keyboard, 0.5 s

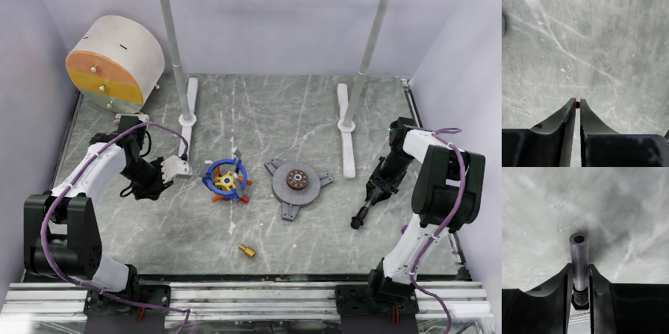R 383 937 457, -3 100 -4, 81 0 -59, 16. L -218 876 427, 39 92 7, 22 -2 -98, 6. Camera 954, 3 86 51, 100 -4 0

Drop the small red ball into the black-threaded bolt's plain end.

R> a12 r43 s2 i2 q1 x16 L> x6
